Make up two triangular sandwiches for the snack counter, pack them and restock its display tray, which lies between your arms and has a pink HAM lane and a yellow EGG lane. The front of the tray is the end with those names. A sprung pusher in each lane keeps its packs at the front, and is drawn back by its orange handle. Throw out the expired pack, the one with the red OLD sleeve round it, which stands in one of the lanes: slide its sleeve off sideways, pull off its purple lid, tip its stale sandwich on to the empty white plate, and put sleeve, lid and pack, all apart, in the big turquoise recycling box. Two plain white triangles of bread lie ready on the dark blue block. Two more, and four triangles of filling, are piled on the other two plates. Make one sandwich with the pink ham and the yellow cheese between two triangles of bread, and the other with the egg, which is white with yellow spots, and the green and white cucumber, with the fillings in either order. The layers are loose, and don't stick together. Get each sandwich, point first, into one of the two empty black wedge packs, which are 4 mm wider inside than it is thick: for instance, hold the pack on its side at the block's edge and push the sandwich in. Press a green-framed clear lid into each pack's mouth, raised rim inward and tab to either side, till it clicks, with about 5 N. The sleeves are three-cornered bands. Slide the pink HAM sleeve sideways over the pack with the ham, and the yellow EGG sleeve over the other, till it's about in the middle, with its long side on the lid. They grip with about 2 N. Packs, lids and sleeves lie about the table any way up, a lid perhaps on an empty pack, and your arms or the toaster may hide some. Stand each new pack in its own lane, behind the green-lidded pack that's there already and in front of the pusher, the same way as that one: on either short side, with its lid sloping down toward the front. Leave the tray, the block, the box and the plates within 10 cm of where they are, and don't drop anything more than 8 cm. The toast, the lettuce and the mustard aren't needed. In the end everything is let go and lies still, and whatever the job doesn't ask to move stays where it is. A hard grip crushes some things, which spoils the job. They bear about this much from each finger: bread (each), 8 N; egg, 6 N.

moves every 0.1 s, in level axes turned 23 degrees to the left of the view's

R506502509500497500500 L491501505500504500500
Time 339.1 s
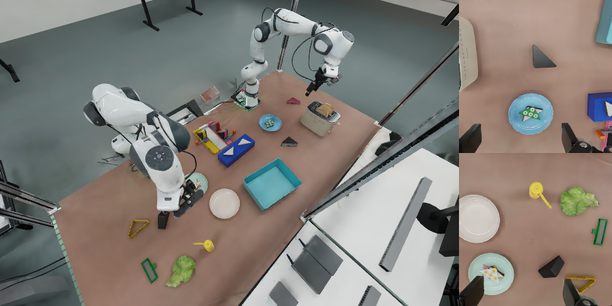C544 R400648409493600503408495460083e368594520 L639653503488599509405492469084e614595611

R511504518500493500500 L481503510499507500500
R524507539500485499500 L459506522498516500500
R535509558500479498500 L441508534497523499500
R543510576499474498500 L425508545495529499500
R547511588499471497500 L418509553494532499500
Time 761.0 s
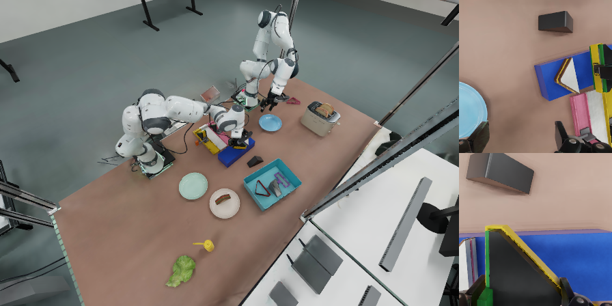C544 R514729508502600501404503474076e404610513 L576691528469595498406469488071e639599638

R493462495520515493490 L417499443506479514500
R493468491526521489490 L417499442505479514500
R494473488531526486490 L417498443504479514500
R497476487532530483490 L416498443504479513500
R497477487533531483490 L424499448504481511500
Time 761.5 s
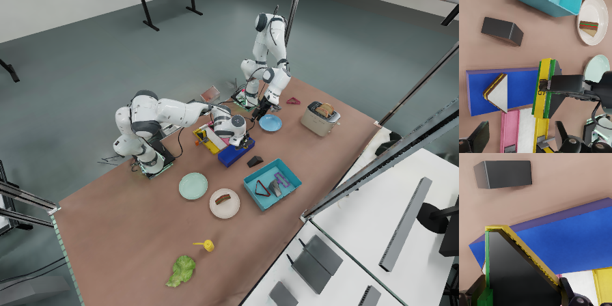C544 R516717504522592531403521508076e395607508 L544688512446584492423447463071e624594622

R498477488532532482490 L431500451503484509500
R499476489532533482490 L451502460501489505500
R501476488532533483490 L467504468499493501500
R500480490528530485490 L483504477499497499500
R502483491525526486490 L491503483
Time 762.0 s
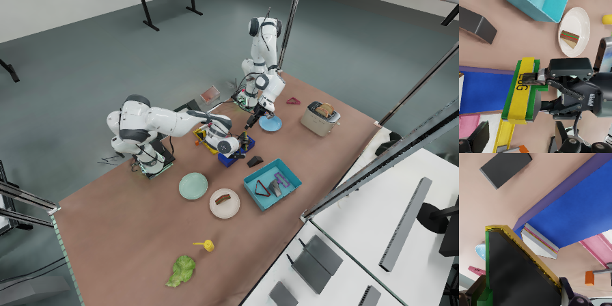C544 R517708498556568548421527555076e384606502 L529687503440579487434442452071e609594615

R502489495518518490490 L495502487
R502493498512512493490 L495502490498501497500
R502496500507507495490 L494503492499501497500
R503497502504504496490 L493503493499502497500
R501498502503503496490 L494504493499501497500
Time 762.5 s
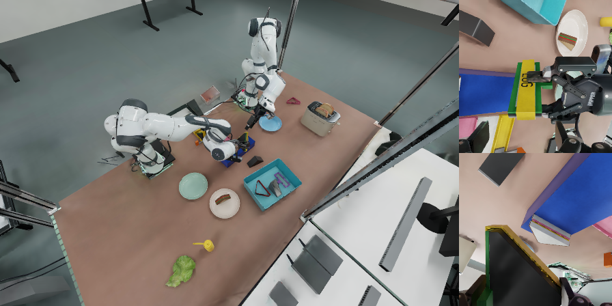C544 R518706497565559548429524567076e380607498 L528687501440579486435442452071e608594614

R500498502502503497490 L496504494
R500498501502502497490 L498503497
R499499501502502498490
hold
L502498502
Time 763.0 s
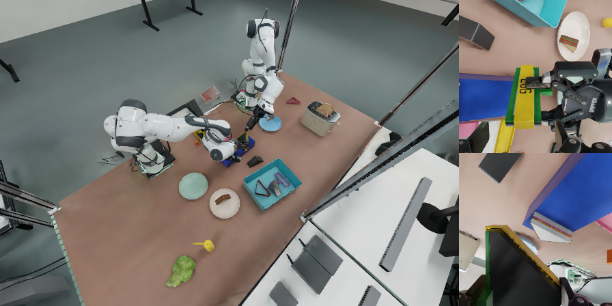C544 R518706497567557547431524569076e379607498 L527688499442580486432443453071e604594613

L502498502
L501498502
L500498503
L500498503
L500498503
L500498503
L500498503
L496503502
L492508501
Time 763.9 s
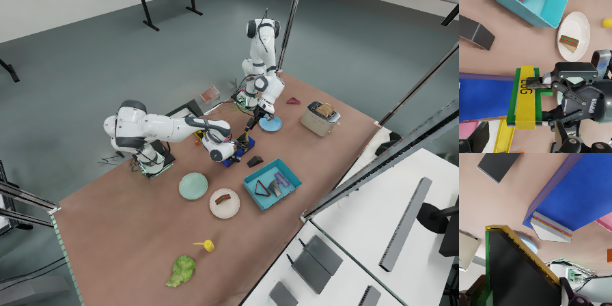C544 R518706497568556548432524569076e379607497 L527688499441580486433443452071e604594613

L485519500
L480530497501501499500
L480537495501501497500
L481539492500500495500
L486530489499500495500
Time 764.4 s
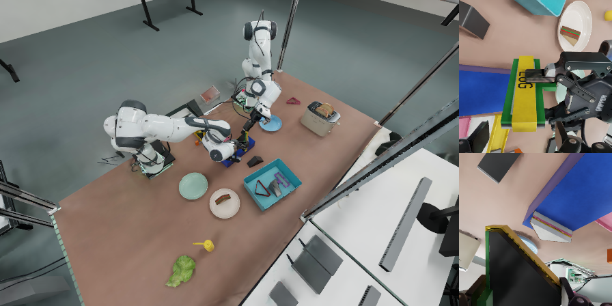C544 R518706497568556548432524569076e379607497 L521695501439578488435442451071e598595612

L490521489499500495500
L495513489498500496500
L499508490498500497500
L500506492
L500506493
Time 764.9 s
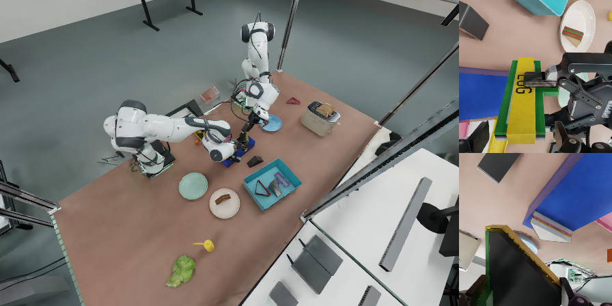C544 R518706497568556548432524569076e379607497 L519697500440579488434443451071e593596610

L500507493
L500507493
L501507494499500498460
L501505495499500498460
L501502497500500499460
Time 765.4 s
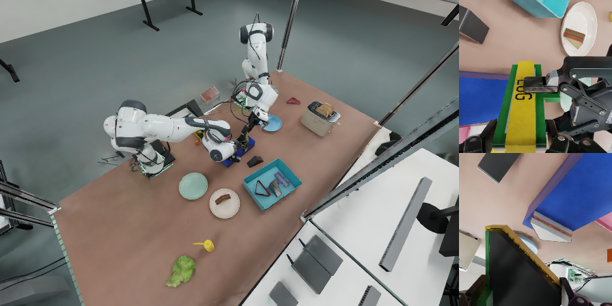C544 R518706497568556548432524569076e379607497 L519699499442580487433444452050e590597610

L502500498500500500460
L502498500500500500460
L501498501500500500460
L501498501500500500460
L501498501
L501498501
L501498501
L501498501
L501499501
L501499501
L501499502
L500499502
L500499502
L501499502
L501499502
L500499502
L500498501
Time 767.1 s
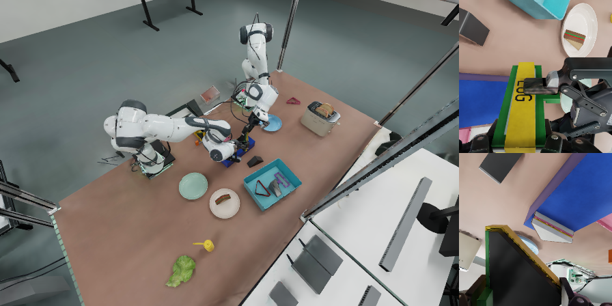C544 R518706497568556547432524569076e379607497 L519699498442581487432444452045e590597610

L500499501
hold
hold
hold
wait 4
R499501500499500500514
